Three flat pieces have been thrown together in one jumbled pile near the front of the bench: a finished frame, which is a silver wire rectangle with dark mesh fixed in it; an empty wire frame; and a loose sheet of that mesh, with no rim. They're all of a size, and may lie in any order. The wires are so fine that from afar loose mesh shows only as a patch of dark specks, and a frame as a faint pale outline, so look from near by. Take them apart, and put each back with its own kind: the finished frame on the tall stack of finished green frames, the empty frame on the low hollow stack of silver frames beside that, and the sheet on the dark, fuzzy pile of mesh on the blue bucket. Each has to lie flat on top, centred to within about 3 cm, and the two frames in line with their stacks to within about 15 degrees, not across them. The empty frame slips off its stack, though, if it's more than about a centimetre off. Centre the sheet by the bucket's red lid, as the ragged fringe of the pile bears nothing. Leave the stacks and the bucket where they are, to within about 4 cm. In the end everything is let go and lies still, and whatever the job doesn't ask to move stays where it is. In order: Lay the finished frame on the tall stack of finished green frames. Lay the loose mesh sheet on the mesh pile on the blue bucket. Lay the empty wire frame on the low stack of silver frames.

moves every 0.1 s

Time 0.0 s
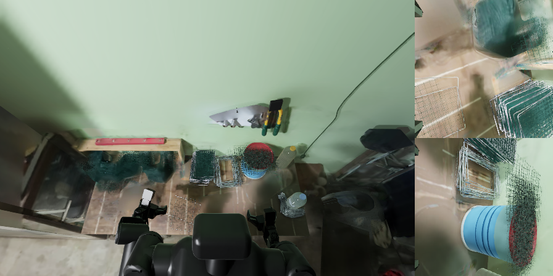C560 R563791308490557581599501512107e570729182 L430794316521582554594499465106e420743208

L501500501e499500500
L505501502e498500501
L510503505501501500500e496500502
L515504507502501499500e494499503
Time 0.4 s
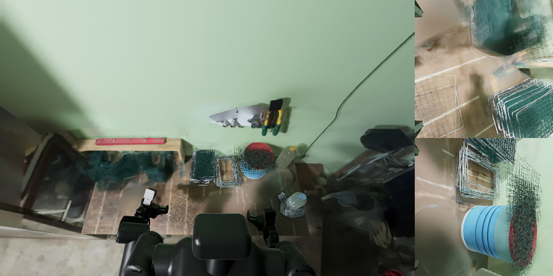C560 R563791308490557581599501512107e570729182 L432795317521581555594499465106e419743209

L519506507e491498504
L522507507502500499500e490498505
L525508506e489498506
L527510502500500498500e488498507
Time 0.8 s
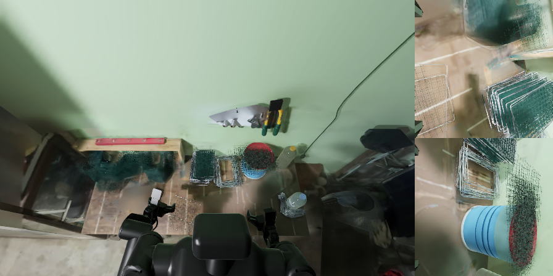C560 R563791308490557581599501512107e570729182 L441798320522580557594498466106e415742211

L528510500499499498500e487497508
L526511496498498498500e486497508
L525512492497497499500e486496508
L522513487496496500500e486496508
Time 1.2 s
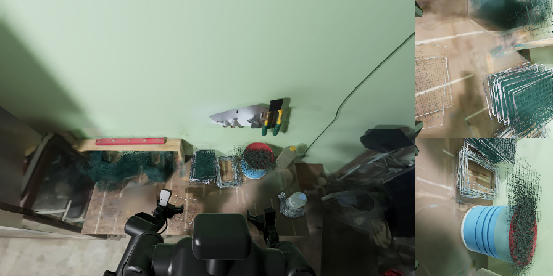C560 R563791308490557581599501512107e570729182 L451802317520581555596496471106e410741214

L520513483494496500500e486496508
L516514479492496501500e487496509
L512514477492496502500e487496509
L508513475492496503500e488495507
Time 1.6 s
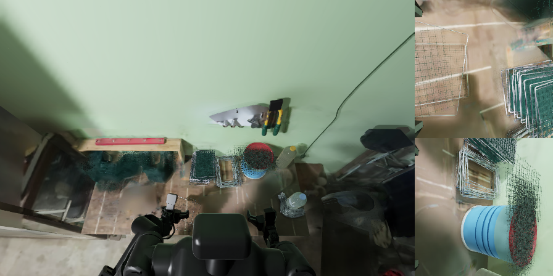C560 R563791308490557581599501512107e570729182 L456808309514587548598496479106e405739218

L505513474491496503500e489496507
L503511475491497503500e491496507
L501509477492498504500e492497507
L499507480493498504500e493497506
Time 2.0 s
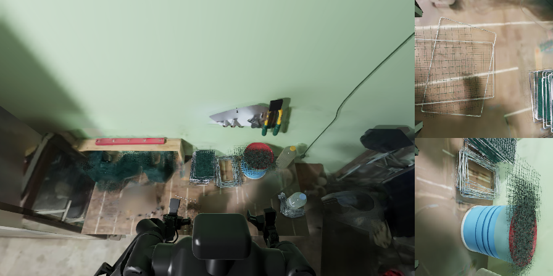C560 R563791308490557581599501512107e570729182 L457812299507592538599499484106e402737220

L499505485495499503500e495498504
L499503492497499502500e497499503
L500501497e499500502
hold
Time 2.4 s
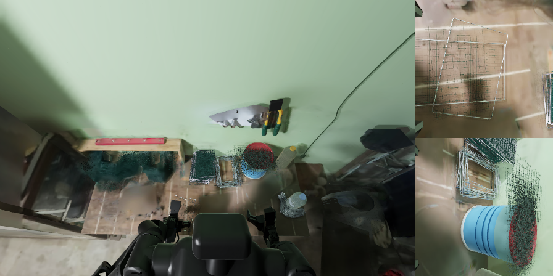C560 R563791308490557581599501512107e570729182 L456813295504594534599501486106e400737221

hold
hold
hold
L495503499500500500460
L489506498500500500460
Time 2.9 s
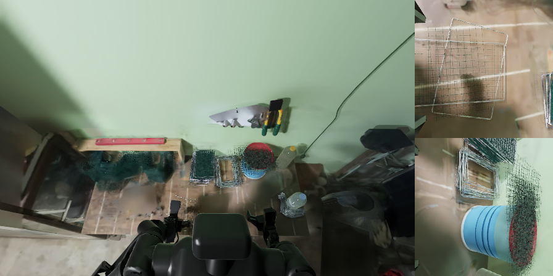C560 R563791308490557581599501512107e570729182 L455813296505594534599500486088e400736221

L485508497500500500460
L486507497500500500460
L487507496499500501460
L488506497499500501462
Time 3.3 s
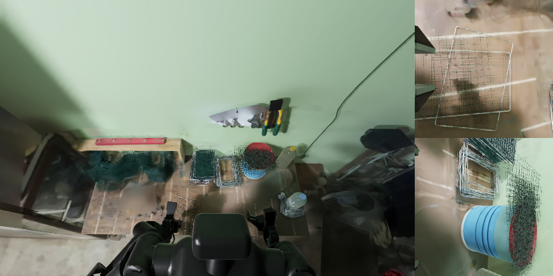C560 R563791308490557581599501512107e570729182 L450816295505594534599500485031e397733220

L489505498500500500478
L493503499500500500490
L495504498
L495505499
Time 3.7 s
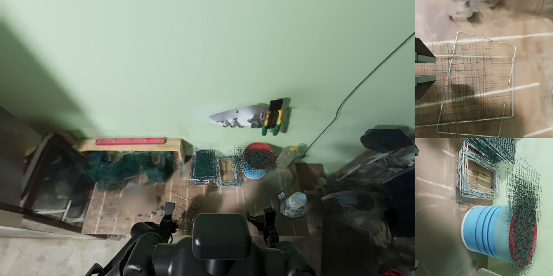C560 R563791308490557581599501512107e570729182 L448818294505594534599500485016e396732220

L494506498
L494506498
L495505498
L495505499
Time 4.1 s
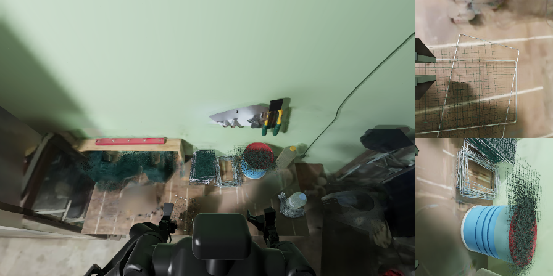C560 R563791308490557581599501512107e570729182 L446820294505594534599500485015e395731220

L496504499
L496504499
L497504499
L497504499
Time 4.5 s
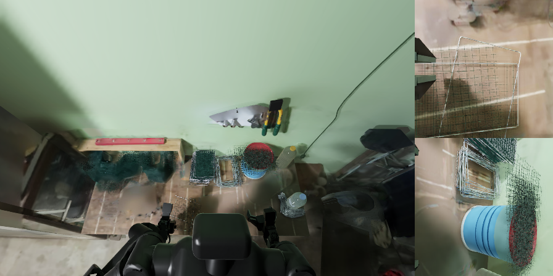C560 R563791308490557581599501512107e570729182 L445821294505594534599500485015e395731220

L497503498
L497503498
L497504498
L496504499
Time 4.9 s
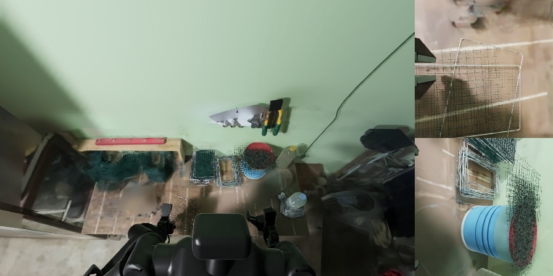C560 R563791308490557581599501512107e570729182 L444822294505594534599500485015e395730220

L497504498
L497503498
L497503498
L498502499
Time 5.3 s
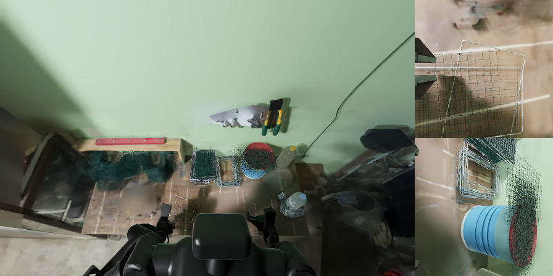C560 R563791308490557581599501512107e570729182 L443824294505594534599500485015e394730220

hold
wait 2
L498506500
L497512500
L497514500
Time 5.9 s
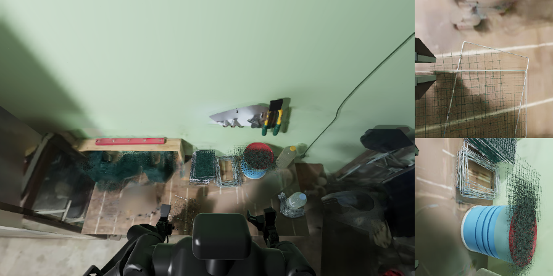C560 R563791308490557581599501512107e570729182 L441827294505594534599501485015e395730220

L499512500
L500510500
L502507500
L502505500
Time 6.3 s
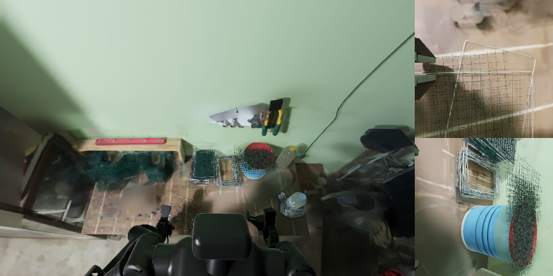C560 R563791308490557581599501512107e570729182 L441830293505594534599501485015e396732221

L502503500
hold
L501500501501500500485
L501500501501500500485
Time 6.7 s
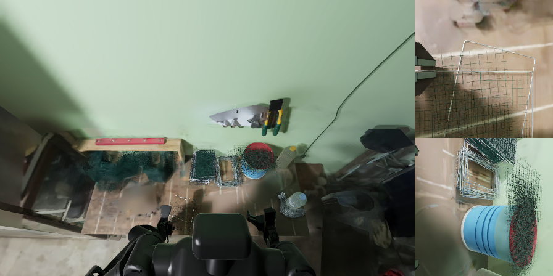C560 R563791308490557581599501512107e570729182 L441831294504594534599501485005e396732221

L501500499500500500492
L501501499
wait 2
L500496499
L500492499
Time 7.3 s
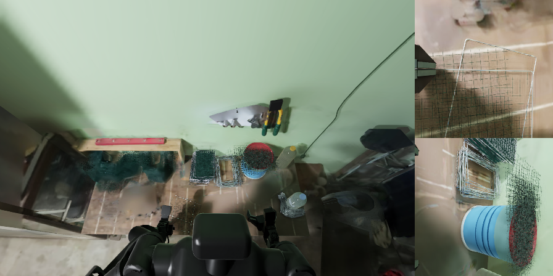C560 R563791308490557581599501512107e570729182 L442830293505594534599500485002e396732220

L499487501
L498485503
L498484503
L498484502
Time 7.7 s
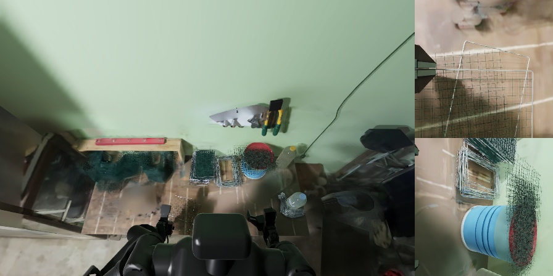C560 R563791308490557581599501512107e570729182 L442825293505594534599500485002e394730220

L498487502
L498493502
L498497502
L499498502
